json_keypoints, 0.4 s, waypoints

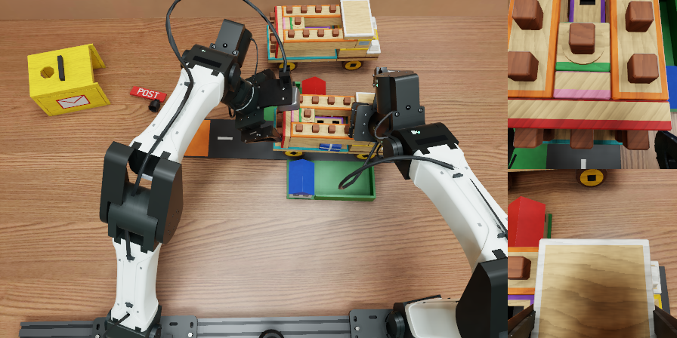R 399 -206 149, 61 -4 -79, -8 -100 0, 63. L 409 -18 129, -4 -64 -77, -100 6 0, 93. Camera 18 44 908, 34 -2 -94, -3 -100 1
{"right": {"points": [325.7, -201.0, 243.9, 402.0, -164.9, 149.0, 395.6, -247.6, 148.7]}, "left": {"points": [413.6, 58.7, 220.8, 352.8, -14.6, 128.5, 465.4, -21.7, 128.9]}}

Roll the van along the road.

{"right": {"points": [323.3, -199.2, 244.2, 398.8, -171.5, 148.7, 392.8, -240.6, 149.1]}, "left": {"points": [416.1, 63.4, 230.4, 355.6, -9.5, 137.4, 468.7, -17.7, 139.4]}}
